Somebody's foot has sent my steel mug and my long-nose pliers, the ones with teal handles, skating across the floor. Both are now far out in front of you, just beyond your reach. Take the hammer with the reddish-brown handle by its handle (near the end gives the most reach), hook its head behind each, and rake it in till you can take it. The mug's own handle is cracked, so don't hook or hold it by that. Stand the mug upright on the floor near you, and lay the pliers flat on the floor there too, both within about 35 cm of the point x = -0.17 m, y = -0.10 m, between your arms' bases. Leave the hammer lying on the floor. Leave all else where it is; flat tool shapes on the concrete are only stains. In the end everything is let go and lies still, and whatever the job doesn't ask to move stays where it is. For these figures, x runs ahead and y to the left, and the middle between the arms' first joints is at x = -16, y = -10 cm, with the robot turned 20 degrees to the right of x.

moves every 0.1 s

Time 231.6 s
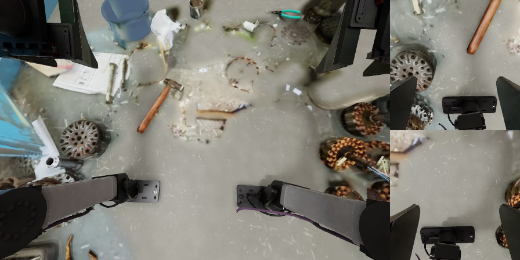C573 R571564304503589545600501492087 L434563310504589546600499493087

L506512504498502500500
L513523509497505500500
L523542516494509501500
L530552522494511502500
L533558528494512502494
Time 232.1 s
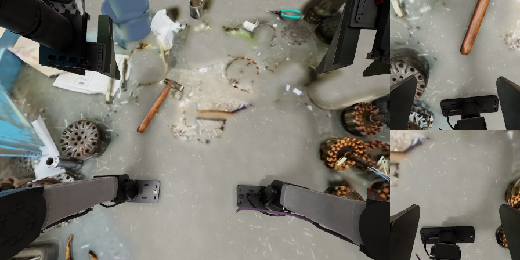C573 R571564304503589545600501492087 L442577312509593536598498482086

L532562532494512503494
L532563535494512503493
L533563534495512503500
L533562533495512504495
L533563531495513504500
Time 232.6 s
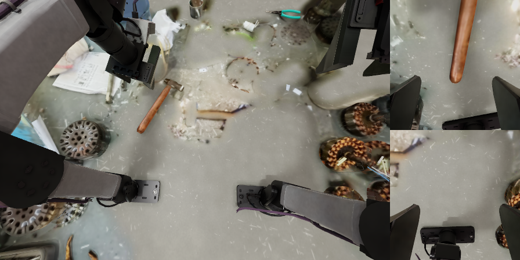C573 R571564304503589545600501492087 L456603323511597522594498465077

L527560526497511504500
L521559521497509503500
L512553515499506503500
L508548513501505502500
L504543508501504502500
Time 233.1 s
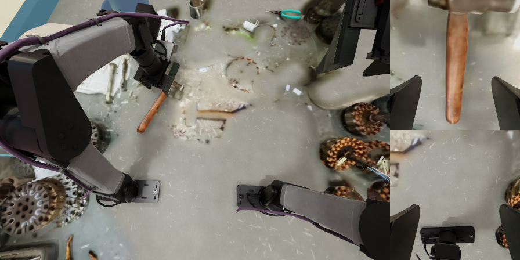C573 R571564304503589545600501492087 L463625330510598516591498458076

L503539507501503501500
L502531506501503501500
L502525504
L501515502
L501510500
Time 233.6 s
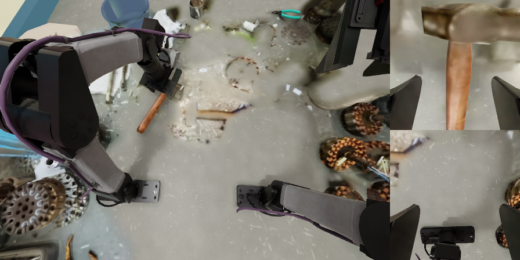C573 R571564304503589545600501492087 L463634332510598519591499458076

L500507498499502502500
L500507496498502502500
L499507494497502502500
L499507494497502502500
L499507494497502502500
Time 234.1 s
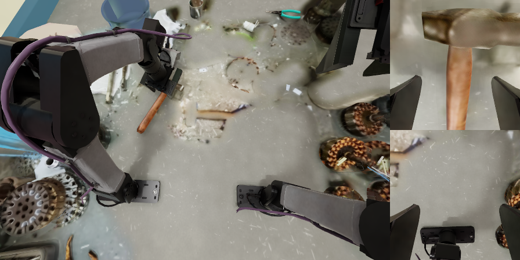C573 R571564304503589545600501492087 L464634333510598519590499457076

L499505495498502501500
L499503496
L499500498
hold
hold
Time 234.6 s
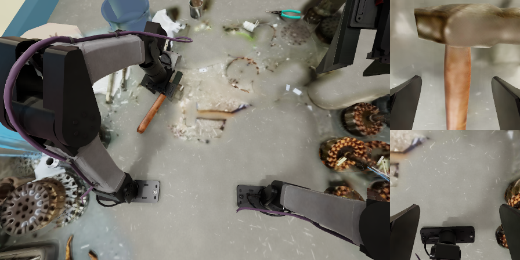C573 R571564304503589545600501492087 L463636331509598517590499455076

hold
L500499500500500500460
L500499500500500500460
L500499500500500500460
L500499500500500500462
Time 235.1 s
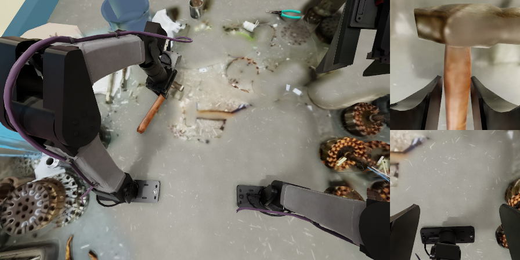C573 R571564304503589545600501492087 L463636331509598517589499455029

L500499501500500500469
L500499501500499500473
L500499501500499500473
L500499501500499500473
L500493502500497500490
L501487503499496501490
R488511501505496500500 L506476509497487501490
R476521503510493499500 L511466515496478502490
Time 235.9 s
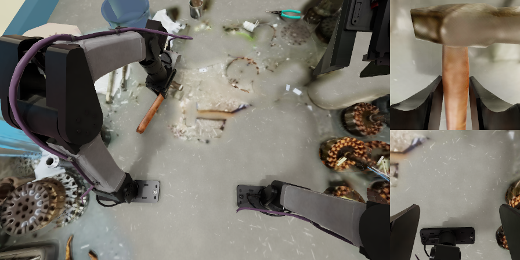C573 R569568304502590544600501494087 L463634332506599514591500459027

R457534504519487499500 L522468526496466501490
R447533510529485499500 L529474531497458500490
R443533517535485502500 L531484530495453500490
R442531526538485504500 L529490525492450500490
R442530532539486507500 L527493523492448499490
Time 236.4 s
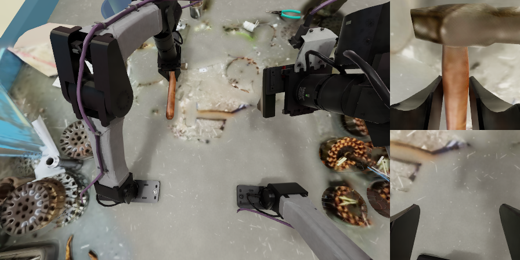C573 R546592299486578561598501521087 L474630348500599511600499506027

R441529533540487509500 L527493523493448499490
R440524533541487512495 L521497515494457499490
R438519533541487514495 L516502507496467500490
R438513535541488517495 L508502496496478500490
R436509535540488520500 L505499496497485501490
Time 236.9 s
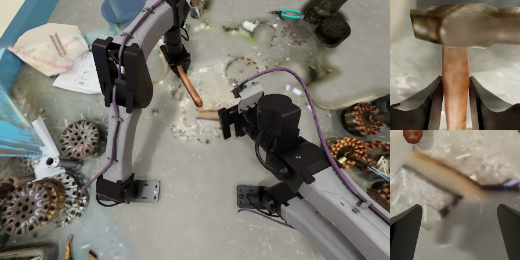C573 R523617302462555575589499545082 L481634355497600506589500546027

R442502542536491520500 L504495498498490500490
R444501546533493519500 L502495498499493500490
R449497550529495518500 L501495497499495500490
R453491554527497517500 L501495497499497501490
R460487554524499515500 L500495497
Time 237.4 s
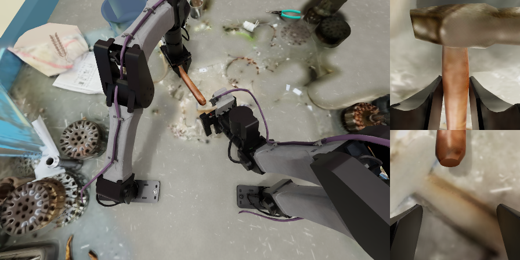C573 R508634313452540578585499553081 L482634355497600506586500551027

R464476555523501515500 L500495497
R475479538516501510500 L500495497
R482483528512501508500 L501495498
R489483519509501506500 L501496500
R492484513508501505500 L502496501
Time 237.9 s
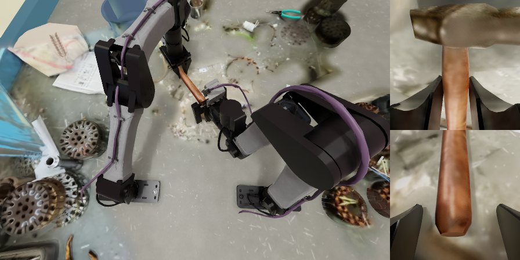C573 R501633324449527581585500553081 L481633354495600503585502552027

R494484510507501504500 L502497502
R495486509506501504500 L501498502
R496487508505501504500 L501498503
R495488508505501503500 L500498503
R496489507504501503500 L500498503
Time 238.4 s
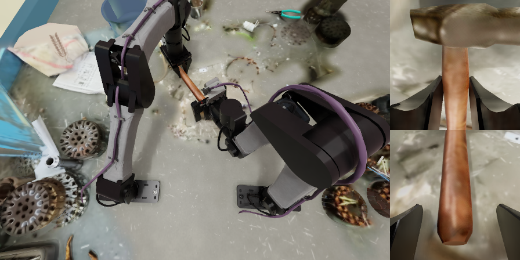C573 R500631325448523582585499553081 L482633354496600504585502552027

R498493504503501502500
R499497502
hold
hold
hold
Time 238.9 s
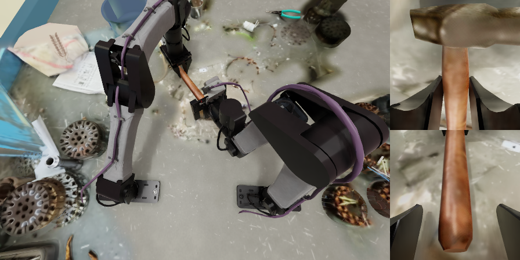C573 R500629326449521583585499552081 L482633354496600504585502552027

hold
R500500500499500500460
R500500500499500500460
R500500499500500500460
R501501499499500500460
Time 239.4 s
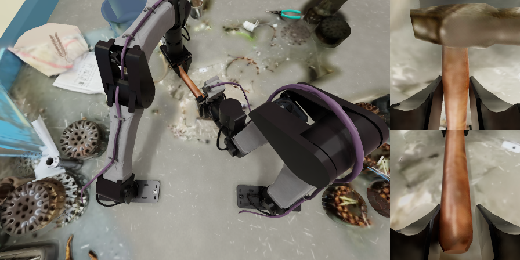C573 R499629326449521583585500552031 L482633354496600504585501552027

R501501499499500500465
R502501500500500500474
R502501500500500500474
R501501499500500500474
L500500500500500500534
L500500500500500500534
L500500500500500500529
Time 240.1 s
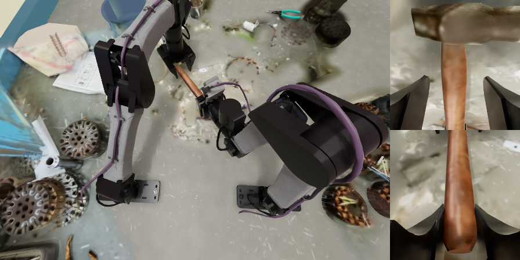C573 R499629326449521583585500552027 L482632355496600506585500553059

L499503497
L499503497
L499503497
L499503497
L497484495500502501500
L496464494502503502500
R506495505499502499490 L486444487506509504500
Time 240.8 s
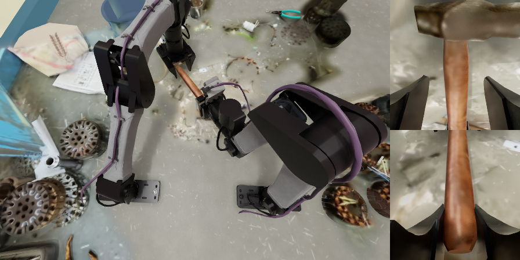C573 R499629326449521583585500552027 L481630355496600506586501551060

R512490512499504499490 L477426482511515505500
R528488529498506499490 L462428470515524506511
R544485546498509499490 L453437469520531506511
R557484562499511498490 L447452471524536505514
R562483568501512498490 L445462480527538503508
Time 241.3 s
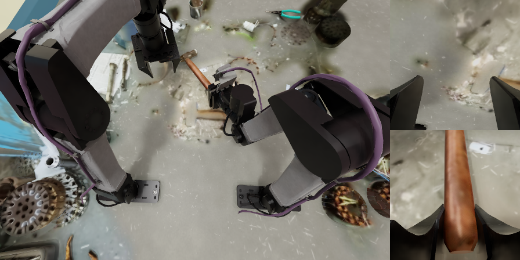C573 R512629338454524586589503546027 L466607336494598521598501521074

R560484567502509498490 L449468487527537501511
R556488564501506497490 L457469490526537499507
R549494563500504497490 L471473496522532498507
R543495564499503497490 L482478499518528497500
R533495567499503497490 L495487506512520497500
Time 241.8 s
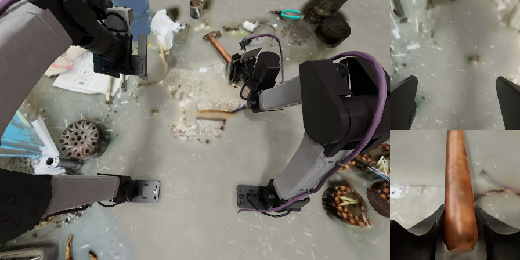C573 R532625364464523590593503537027 L447597327504590543599502488085

R526496569499503497490 L502494508508513497500
R516496569499502497490 L506496509506508497500
R509496568498501497490 L506497507505505497500
R503496566498501497490 L506496507505503497500
R500496564499501498490 L505496506504502497500
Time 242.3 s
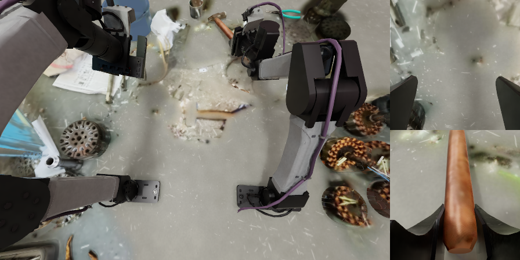C573 R535624390465522591594502535027 L447597328508589545598502480085

R497498559 L504496505504502497500
R493499555500501498490 L503496504503501498500
R490498552501501499490 L501497502
R487497550501500499490 L500498501
R479497543502499500490
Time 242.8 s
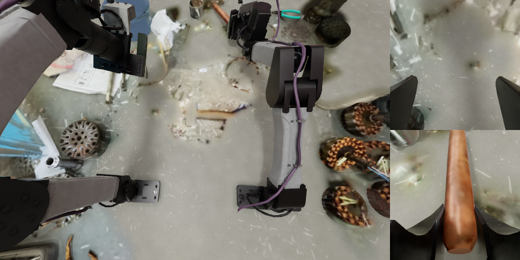C573 R533625415466519592594501535027 L449596329511587547598500478085

R473496535502497500490
R468498518502495501490
R463497505502493501490
R466496496501493501490
R465495495502491501490
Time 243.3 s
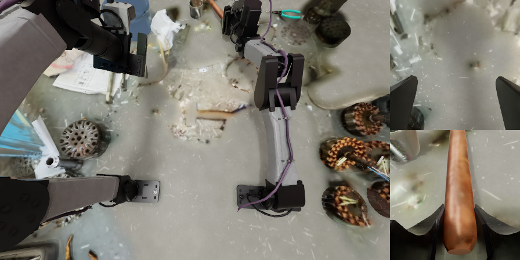C573 R528627422466516592594500535027 L449596329511587547598500478085

R467495495502491501490
R469496495501491501490
R472496495501492501490
R474496496501492501490
R475496496501492501490
R475496496501492501490
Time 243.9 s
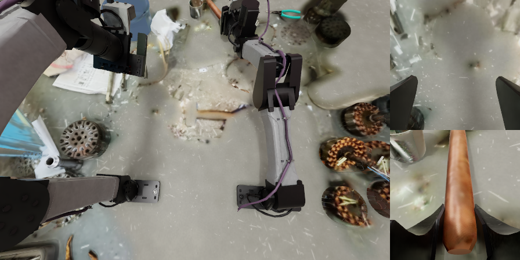C573 R525627422465516592593500536027 L449596329511587547598500478085

R476496496501492501490
R480496496501493501490
R486495498501494501490
R494495499501497501490
R501494501
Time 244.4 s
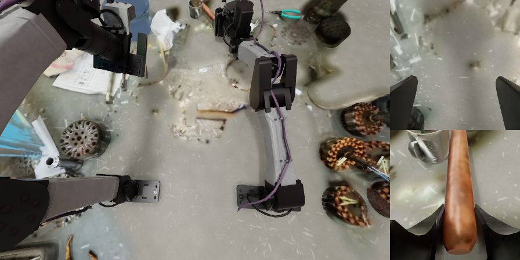C573 R518627420457516589590501543027 L449596329511587547598500478086

R507495502
R507495503
R507495502
R507495502
R507495502
R506495502
R506496502
R506496502
R505496502
R504496502
R503496501
R503496501
R502496501
R502496501
R502497501
R502497501
R502497501
R502497501
R502497501
R502497501
R502497501
R502497501
R504499498500499500490
R505502495500497500490
R509505488499493499490
R512508481498490499490
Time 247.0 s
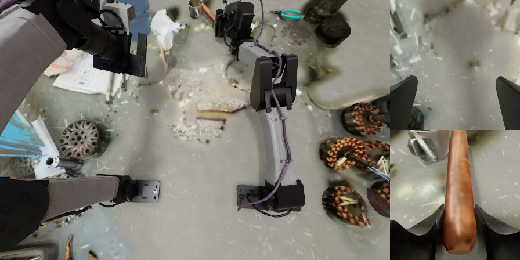C573 R519628419456515588589501545027 L449596329511587547598500478086

R512508473497486498490
R510507467497483498490
R503506459498482497490
R497505452498482497490
R490503447498483498490
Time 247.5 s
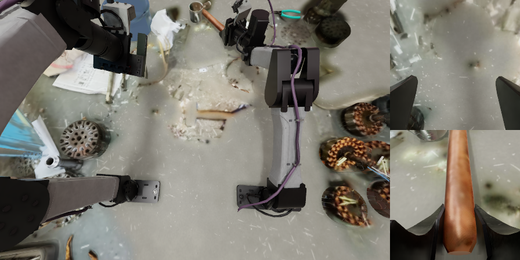C573 R526630407447518583584502554027 L449596329511587547598500478086

R485501444499484498490
R483500441500485499490
R483499440501486499490
R482499438502487499490
R482498438502489499490
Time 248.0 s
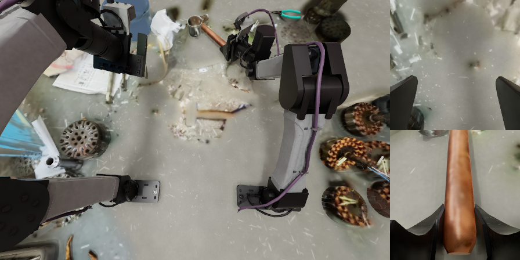C573 R526632387441521578580503559027 L449596329511587547598500478086

R482497437503490499490
R481496438503490500490
R479497441503490500490
R478497444504491500490
R479496452503491500490
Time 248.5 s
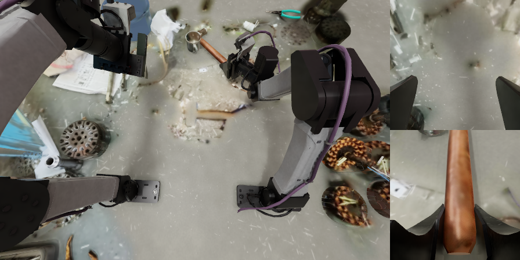C573 R525632368440521577579503561027 L449596329511587547598500478086

R481496460503491500490
R484495474503492500490
R485496482502493500490
R486497486502493500490
R486497487502493500490
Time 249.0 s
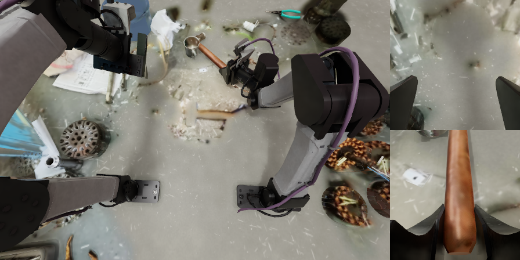C573 R523631361439520577579502562027 L449596329511587547598500478086

R486497487501493500490
R486498487501493500490
R487498489501493500490
R489499491501494500490
R491500493500494500490
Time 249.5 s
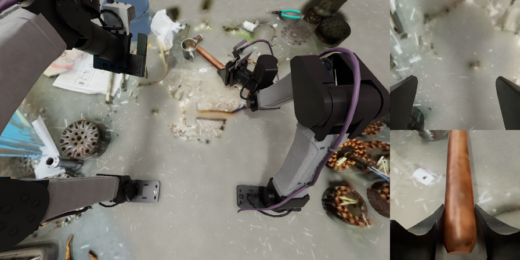C573 R521631359437519575577502564027 L449596329511587547598500478086

R494500495500496500490
R497501497
R499502498
R500503499
R500503500
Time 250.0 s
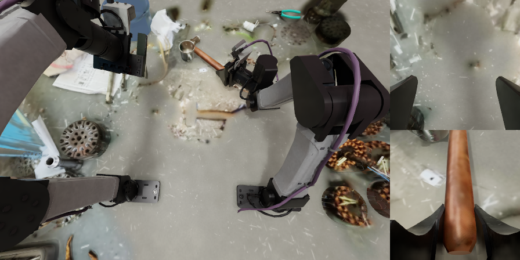C573 R520630358434518573574501567027 L449596329511587547598500478086

R501503499
R501503500
R500503500
R500503500
R501503500
R500503500
R500503500
R501500508498501499490
R501497517497502498490
R511492539495511497490
R522488559494521496490
R533486578494529495490
R545489591494537495490
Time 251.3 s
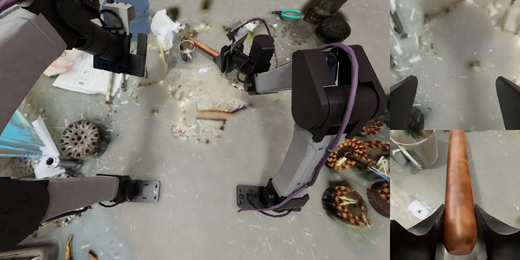C573 R517622372437521575577501564027 L449596329511587547598500478086

R553496599493540496490
R558507599491541496490
R564510594491540497490
R569509587492539497490
R580506577493538498490 L509504511501499499500
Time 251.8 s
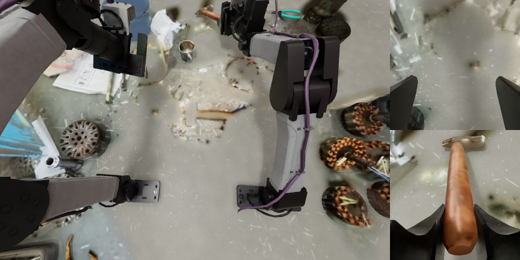C573 R522613408459522589591501541027 L449596329511587547598500478086

R591503569494537498490 L518509522502499499500
R611506550495536498490 L532516541504498499500
R627511533495535498490 L543523558506497498500
R635518515494532498490 L549527569508496498500
R635517507495530498490 L550527572510495498500
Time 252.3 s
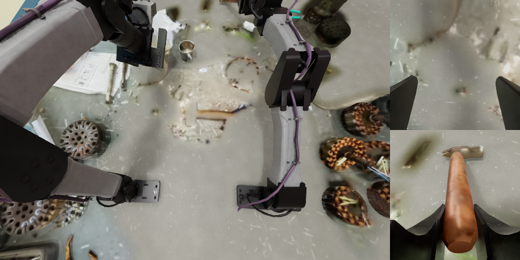C573 R547608424479524595598503521027 L461603343511587548598500478086

R630523497495528497490 L550524574511494498500
R622525491496526497490 L551523574512494497500
R609528482495523497490 L549523571511493497500
R599527475495520496490 L546524566510494498500
R583517472495519496490 L539522555509494498500
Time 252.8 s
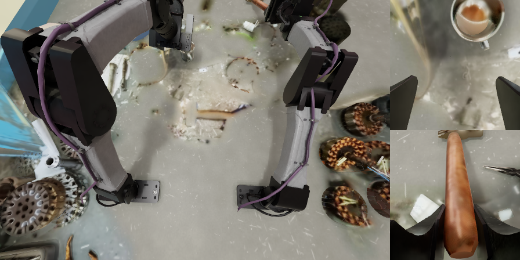C573 R574617419489530595599506510028 L479611368510581558598500482086

R572502474498518495490 L532520544507495499500
R562492483500517494490 L520515528505496499500
R554489490502516494490 L512511518504497499500
R548488495502515494490 L507511509502498500500
R546489496502515494490 L507511509
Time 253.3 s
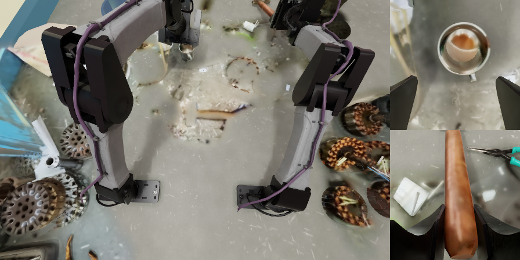C573 R580619415491532594600506508028 L484613375509579561599501485086

R546488496502515494490 L507511508
R546488496502516495490 L507511508
R545489496502515495490 L507510507
R540489497502515495490 L506507505
R531490499502513496490 L503503503
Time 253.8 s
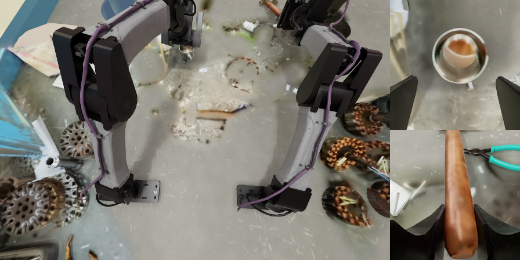C573 R588618413498531595600503501028 L485617376508579561599501485086

R518493500501510497490 L501498502
R505495502501506498490 L500498501
R497497503
R495498503
R494498503
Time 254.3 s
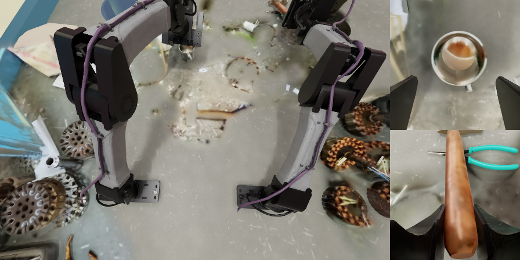C573 R593617413506531595600501493028 L486616377508578562599501486086

R494499502
R495499502
R496499502
R496499502
R496499502
R496499501
R497499501
R497499501
R498499501
R497499501
R498498501
R498499501
R498499501
R498499501
R498499501
hold
R500507498503499500490 L502506505
R501516495505499500490 L504514511
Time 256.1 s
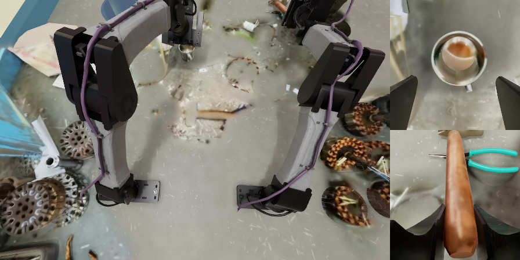C573 R592617414506529596600500493028 L486616377509578562599501486086

R502527491506499500490 L505524514
R502534488506499500490 L504537514
R503536488506499500490 L503540510
R504538487505499501490 L502535509
R505532489 L501523507
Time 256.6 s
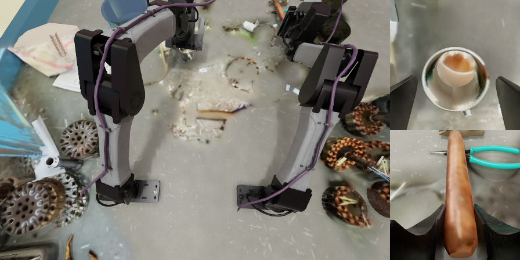C573 R592622411506517598600499494028 L487625381508578562599501486086

R505528492 L501516504
R505527493497500502490 L500515502499500500460
R505528493496501502490 L499516500499500500460
R506529493495501502490 L498517499498500500460
R506530493495501502490 L499517499498500500460
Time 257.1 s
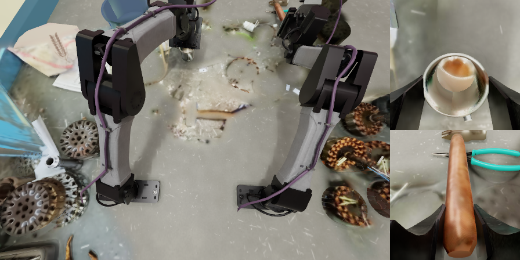C573 R592622411505514599600499495027 L488624382509576564599500486064

R506529493495501502490 L498516498497500500460
R505528494495501502490 L499516497497500501460
R503527488494501501490 L498506490497500501490
R501526482494501501490 L497496484497500501490
R500524473493501501490 L493484466496501501490
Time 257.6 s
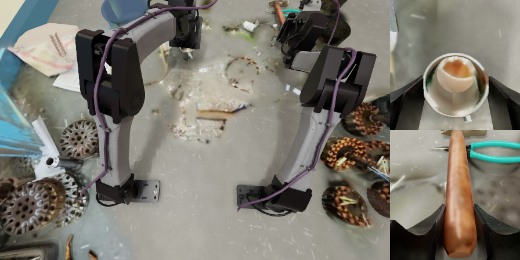C573 R592626408504512599600500496027 L488624383510574566599500486064

R499517468493501501490 L490473449495501501490
R499507463493501501490 L486473426494503502490
R500499461494501501490 L487474417496505501490
R499497458494501501490 L488474416500507500490
R499497457495501501490 L491474422503508498490
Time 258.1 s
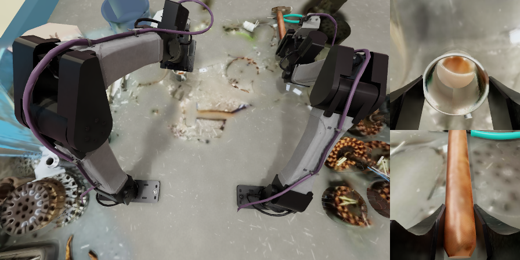C573 R592631393506515599600501494027 L481625352509581558599502483064

R497497456495501500490 L492474427505508498490
R495496456495501500490 L494474429506509497490
R491495454495502500490 L494475429506509497490
R488494453496503500490 L494475430507509497490
R483493453497504500490 L494474432508509496490
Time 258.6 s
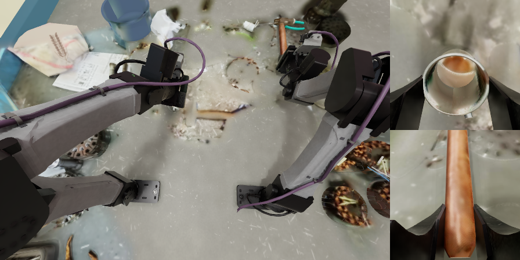C573 R590633374508520598600501491027 L475624319514582556597502474064

R480490454498505499490 L493476432507508496490
R477487454499506499490 L494486442506506497490
R475487455499507499490 L493499451504504498490
R473487455499507499490 L493511468
R472487456499506500490 L493515481
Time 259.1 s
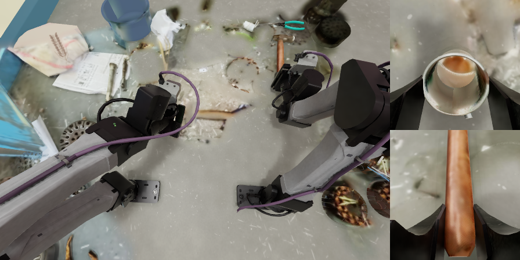C573 R583633353516525596599500484027 L474624300522577560594500466064

R474487454499505500490 L495513489
R476487454499505500490 L495516487
R478487453498504500490 L494515484496499501490
R479487453498503500490 L493515483494500502490
R481489455498503500490 L493515483493500502490
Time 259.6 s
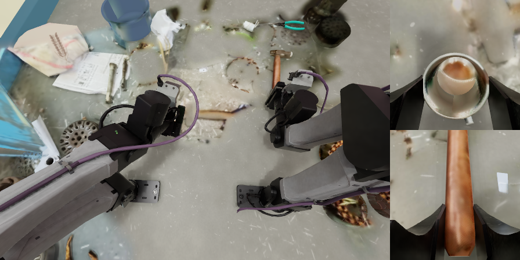C573 R575631332520529594598500479027 L475625301522572566594501467064

R482491457498503501490 L493514483492500502490
R485493467498503501490 L493514483492500502490
R488496473497502501490 L493513483492500502490
R492498485497502501490 L493512483493500502490
R495499492 L493512483493500502490
